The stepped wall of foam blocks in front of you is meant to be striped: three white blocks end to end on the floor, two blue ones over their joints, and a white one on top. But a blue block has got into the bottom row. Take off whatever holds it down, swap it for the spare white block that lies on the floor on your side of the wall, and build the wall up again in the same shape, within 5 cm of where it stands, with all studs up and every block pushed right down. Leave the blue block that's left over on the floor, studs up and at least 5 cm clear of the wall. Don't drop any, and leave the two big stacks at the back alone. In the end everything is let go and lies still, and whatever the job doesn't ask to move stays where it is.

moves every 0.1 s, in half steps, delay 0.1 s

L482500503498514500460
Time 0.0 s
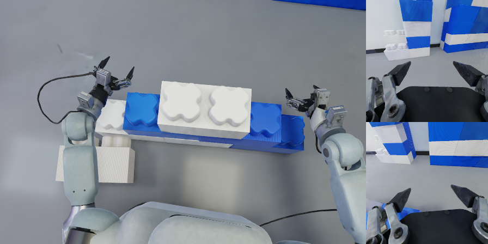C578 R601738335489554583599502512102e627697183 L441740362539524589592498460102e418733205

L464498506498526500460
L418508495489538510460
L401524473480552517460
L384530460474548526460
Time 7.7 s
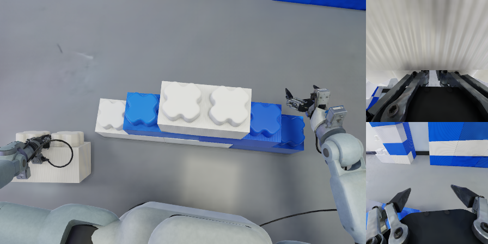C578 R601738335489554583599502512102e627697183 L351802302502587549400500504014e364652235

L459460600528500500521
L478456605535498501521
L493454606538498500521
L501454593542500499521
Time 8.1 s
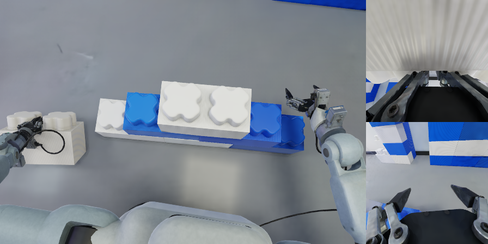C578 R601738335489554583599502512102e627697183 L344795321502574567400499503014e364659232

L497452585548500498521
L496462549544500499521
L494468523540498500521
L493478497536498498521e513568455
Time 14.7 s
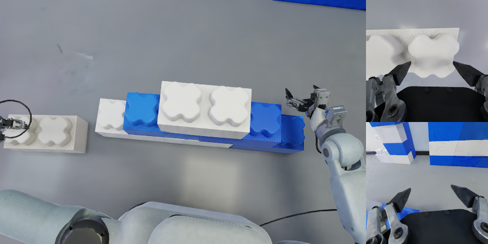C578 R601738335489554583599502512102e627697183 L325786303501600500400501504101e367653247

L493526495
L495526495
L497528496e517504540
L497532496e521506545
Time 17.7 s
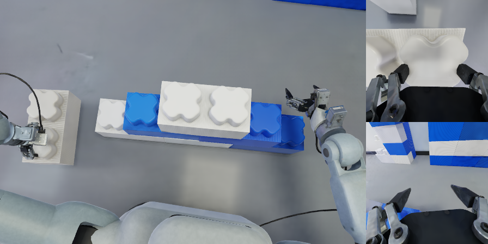C578 R601738335489554583599502512102e627697183 L360773286500600500502500400091e376617248

L584490466500436498490
L586490466500436500490
L588490466500438500490
L587492464500438498490
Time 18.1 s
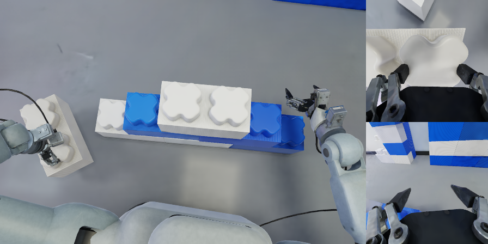C578 R601738335489554583599502512102e627697183 L378772278499600500556500417091e376613242

L587492462500436498490e487500459
L595492462502436498490e486508464
L606492467502436498490
L621496474500440498490
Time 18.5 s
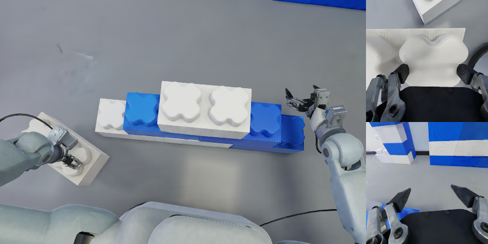C578 R601738335489554583599502512102e627697183 L393771272499600500586501449091e374614237

L639498484500444498490
L652498498501458496490e464594506
L653500504503472495490e463634510
L648506499502484498490
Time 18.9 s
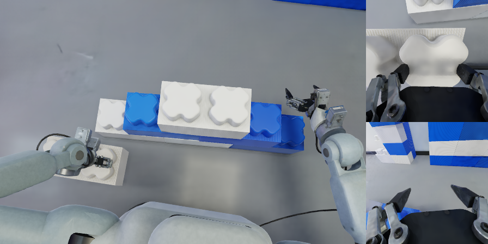C578 R601738335489554583599502512102e627697183 L419771268498600500599501486091e368632235

L653510492501492496490
L652514486503500493490
L649518480501504494490
L646516477499506496490
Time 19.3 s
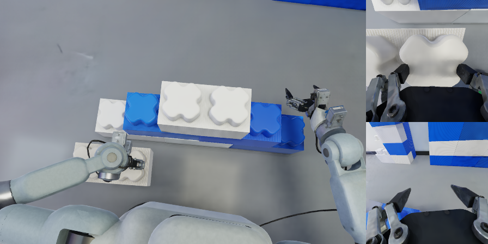C578 R601738335489554583599502512102e627697183 L451775264498600500600502491091e370680237

L646514475499506496490
L639512480502506500490
L635514482502506502490e631500724
L617530487503506504490e634512669
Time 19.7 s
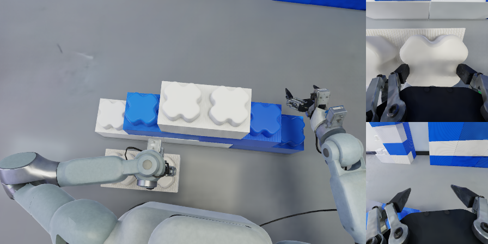C578 R601738335489554583599502512102e627697183 L478778259502600499600498492091e386699254

L589546498505504505490e614530591
L544558497
L514560500
L498554498e510492515
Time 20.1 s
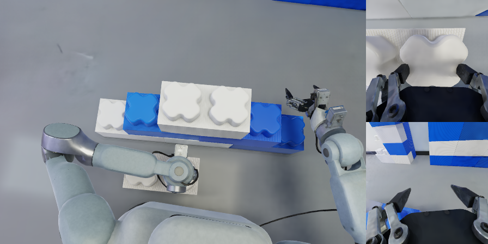C578 R601738335489554583599502512102e627697183 L494787258501600501599500490091e406703275

L497544496e512486522
L495522505500500502514
L497506505500500500512
L497502505500500500509
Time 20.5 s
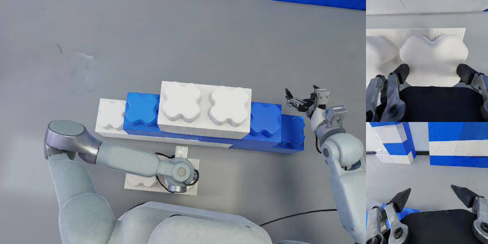C578 R601738335489554583599502512102e627697183 L494794257500600500599500490095e407703277

L498500502
L498500502
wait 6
R497496478498488500500
R493492459494474499500
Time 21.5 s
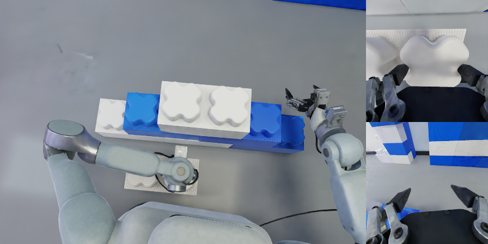C578 R600738335487554583599502514102e628694183 L494794257500600500599500490101e407702277

R499488433480460491500e564340496
R501488417470452487500e565304516
R505486418462452478500
R502492421457454474500
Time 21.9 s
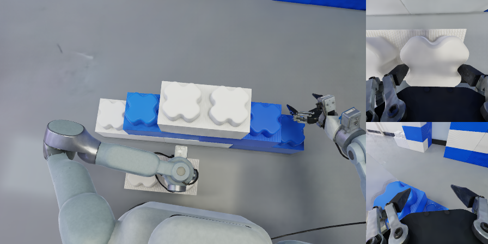C578 R598736320467568565590502543102e638666184 L494794257500600500599500490101e407702277

R501486429461456470500
R503486433462458466500
R499490431464458463500
R501490429465458461500e462340591
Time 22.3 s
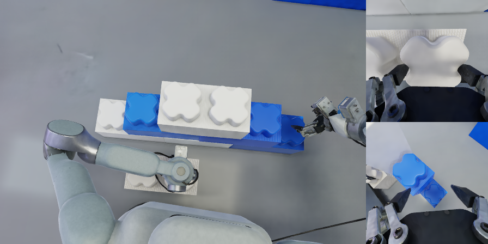C578 R598733302472592526569500573102e638634199 L494794257500600500599500490101e407702277

R494492422471454460500e446346580
R497492415475450459500
R490492402482446466500
R488490397490440473500e444410495
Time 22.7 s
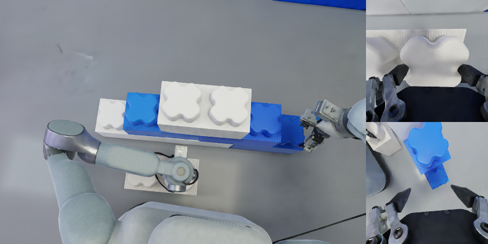C578 R597731286495600504538498593102e629609209 L494794257500600500599500490101e407702277

R483490393494440489500e453426459
R489488394497442496500
R491492420498458500500
R491494445498474500500
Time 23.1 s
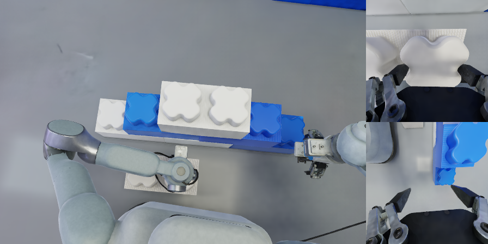C578 R595730268499600501501499600102e623599202 L494794257500600500599500490101e407702277

R498496474500488500500
R496498490
R500500498
hold
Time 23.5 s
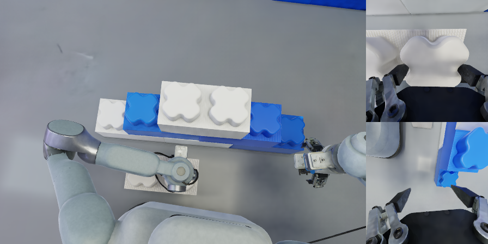C578 R595729263499600501493499600102e621597197 L494794257500600500599500490101e407702277

hold
L500476500
L500452500
L507428503e508462535
L507418503e511452543
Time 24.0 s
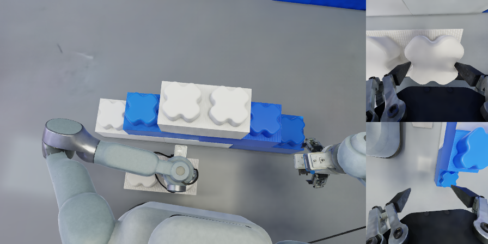C578 R595729263499600501493499600102e621597197 L493788257499600499600501491101e406700278

L491408506504510499500
L474400502502516500500
L438406508502528498500e429404501
L409414517503536495500e389380467
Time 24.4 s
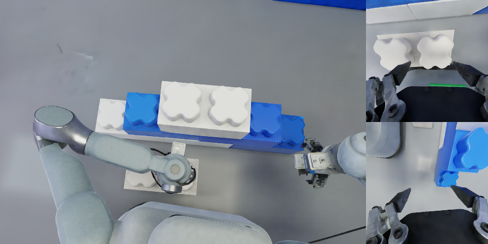C578 R595729263499600501493499600102e621597197 L488770257499600499598501482101e402687282

L389430526502542498500
L386440536502546500500
L389442552502550500500
L386436563503548506500
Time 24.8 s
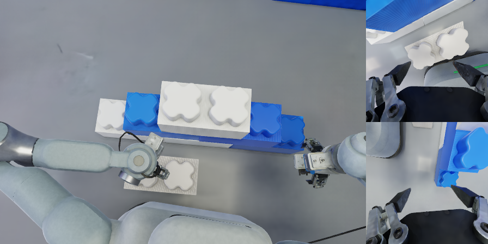C578 R595729263499600501493499600102e621597197 L463755265500600499584499445101e379661268

L441458546502530500500
L427436552500548502500e587138486
L398404569501566506500e636084436
L376376587504580512500e666084388
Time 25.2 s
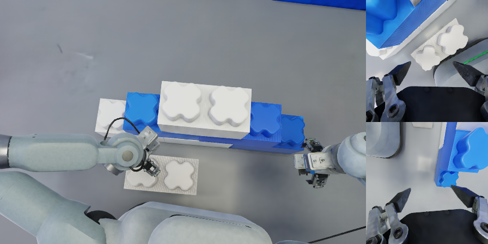C578 R595729263499600501493499600102e621597197 L465750269507600499571495429101e378638263

L356352598505584517500e646144339
L366334596505590521500e635210320
L383322592504596524500e630266323
L414318583504602524500e629314342
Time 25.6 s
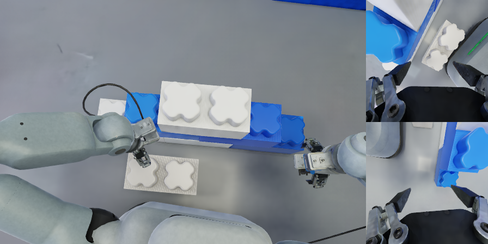C578 R595729263499600501493499600102e621597197 L463738280511599501537497407101e393600258

L443320574502604524500e616360366
L476332565503604522500e592404404
L508352562505596517500e562446444
L548392559507580507500e535478492
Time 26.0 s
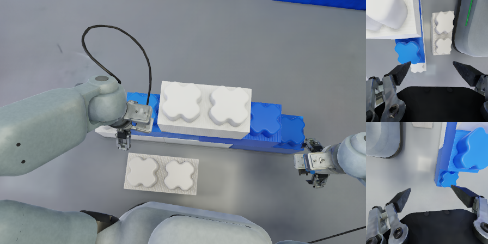C578 R595729263499600501493499600102e621597197 L459711290502600498476498403101e409579242

L570428547504568499500
L575458539500566500500
L579476538502566500500
L580492534500566500500e527516571
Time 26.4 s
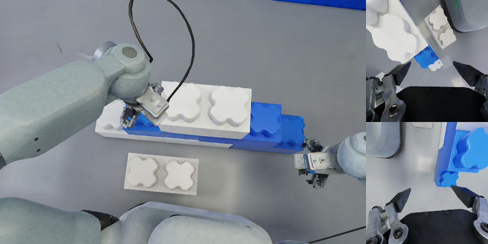C578 R595729263499600501493499600102e621597197 L472697299500600499430500428101e416577245

L580498532500566500500e526522577
L582506531500566498500
L580512532500566498500
L570520531498562500500
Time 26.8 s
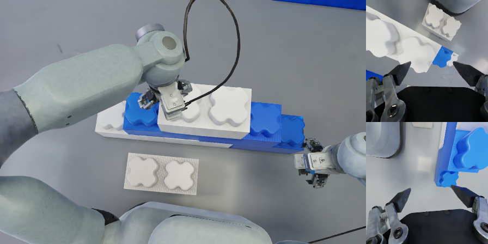C578 R595729263499600501493499600102e621597197 L487697306500600500404500470101e422580259

L561524529498558500500
L544522521500542498500e504542562
L527520514500526498500e488544551
L515512504498514498500
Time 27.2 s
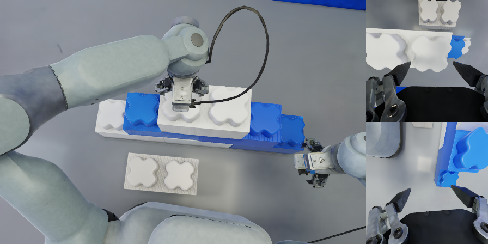C578 R595729263499600501493499600102e621597197 L497701312499600500400499506101e428586270

L510504498
L504500499
hold
L501502496
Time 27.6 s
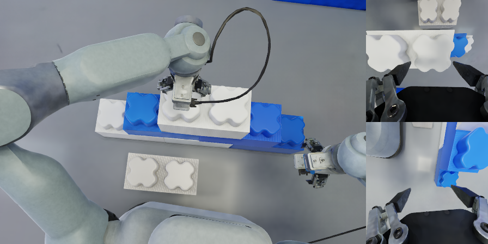C578 R595729263499600501493499600102e621597197 L498702312500600500400500510101e427589273

L501502496
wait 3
L496518499
L491536497
L491542495
L495540497e486530527
L498534498e486532527
